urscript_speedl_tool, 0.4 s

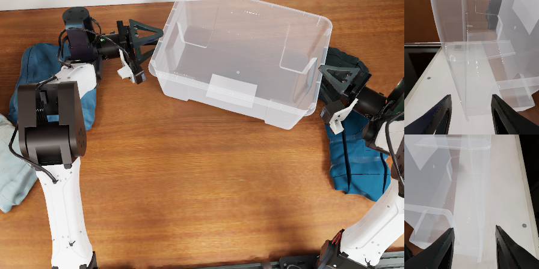R 285 747 448, -77 8 63, -5 -100 6, 43. L -94 749 548, 98 3 22, -3 100 -2, 43. Camera 876, 1 93 37, 100 -1 0

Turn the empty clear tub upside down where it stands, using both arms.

speedl(in_tool([0.010, -0.001, 0.007, 0.00, 0.04, 0.00]), a=5) # right
rq_move(169) # right
speedl(in_tool([0.011, 0.000, 0.013, 0.00, 0.05, 0.00]), a=5) # left
rq_move(169) # left
